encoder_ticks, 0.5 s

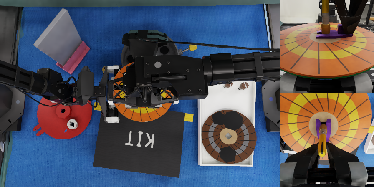R joints 2 23 -17 1 83 90, -28 -2 193, -3 2 -100, 1 -100 -2, 7. L joints 0 21 51 -1 -78 0, 1 3 136, 1 -100 1, -100 -1 1, 7. Camera -141 -7 792, 21 2 -98, 1 -100 -2
2075,2305,1857,2064,2992,3069,7,2053,2287,2624,2039,1157,2049,7

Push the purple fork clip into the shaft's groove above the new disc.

2080,2306,1857,2058,2992,3077,0,2054,2287,2624,2041,1154,2051,0
